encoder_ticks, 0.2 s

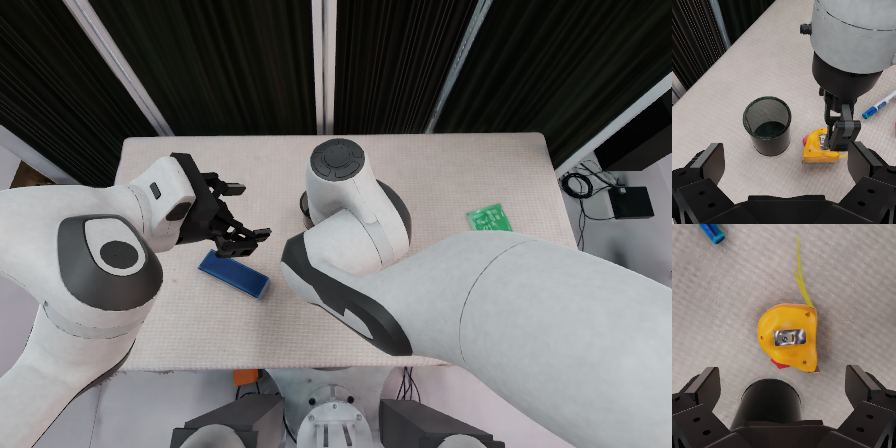R joints 28 10 4 -133 -3 144 136, 442 29 129, 2 -1 -100, -55 83 -2, 85. L joints -12 -32 13 -160 -54 144 52, 428 169 291, 40 -58 -71, -83 -56 -1, 85. Camera 199 35 847, 36 -1 -93, 4 -100 3
2371,2163,2093,533,2013,3681,3597,85,1909,1685,2197,229,1431,3681,2643,85

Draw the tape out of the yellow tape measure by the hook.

2365,2151,2099,522,2035,3676,3579,85,1909,1685,2197,229,1431,3681,2643,85
